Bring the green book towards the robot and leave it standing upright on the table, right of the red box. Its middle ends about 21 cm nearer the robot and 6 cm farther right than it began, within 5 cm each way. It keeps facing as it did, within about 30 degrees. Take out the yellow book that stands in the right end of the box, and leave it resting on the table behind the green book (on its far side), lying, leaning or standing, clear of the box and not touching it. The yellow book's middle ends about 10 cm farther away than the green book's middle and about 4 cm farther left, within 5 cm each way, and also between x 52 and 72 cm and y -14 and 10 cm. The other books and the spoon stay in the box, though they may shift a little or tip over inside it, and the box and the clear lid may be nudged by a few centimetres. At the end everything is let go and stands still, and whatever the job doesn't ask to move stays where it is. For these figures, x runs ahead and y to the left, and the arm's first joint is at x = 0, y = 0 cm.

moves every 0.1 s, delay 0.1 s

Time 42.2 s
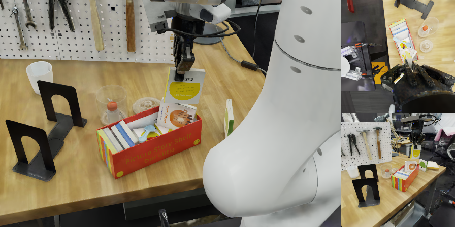C542 R512665457485598491485507599014e545538363

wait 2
R504501509
R508501517501501500490
R514501531502502498490
R517501543502503497490
R516503547502504496490
R517506551501505496490
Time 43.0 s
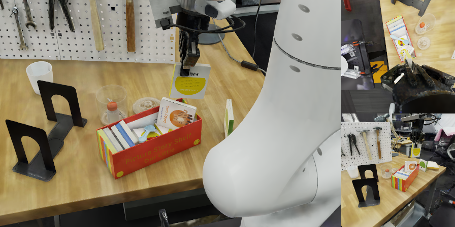C542 R517663463487599494487505599014e545538366

R518508553501505495490
R519508554500505495490
R520515554500505495490
R519521553500506495490
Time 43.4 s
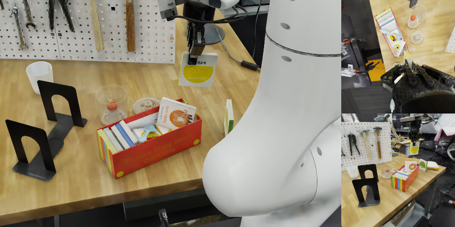C542 R523664475491600497492503600014e543541374

R518525551500505496490
R514536544501505496490
R511544538501506495490
R508548533502506495490
